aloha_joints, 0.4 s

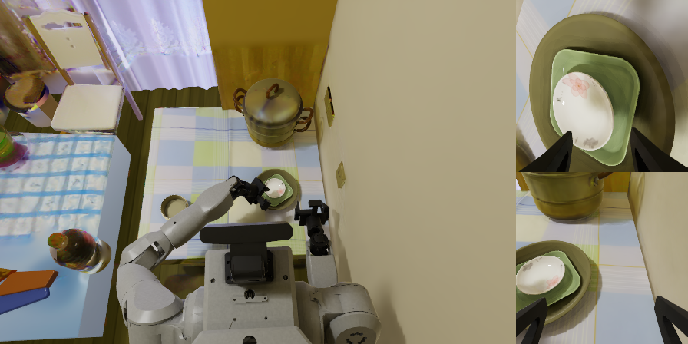R joints 32 -3 -2 127 -3 -27 0, 435 -240 160, 92 0 -38, 0 -100 0, 89. L joints 31 30 -59 -93 -37 -7 52, 526 -63 74, 16 -58 -80, -55 62 -56, 47. Camera -21 -21 1377, 45 -1 -89, -5 -100 -1
[0.543, 0.529, -1.035, -1.627, -0.638, -0.114, 0.916, 0.52, 0.559, -0.047, -0.030, 2.208, -0.057, -0.471, -0.003, 0.99]

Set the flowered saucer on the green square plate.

[0.546, 0.616, -0.987, -1.754, -0.589, -0.079, 0.984, 1.00, 0.559, -0.047, -0.030, 2.208, -0.057, -0.471, -0.003, 0.99]
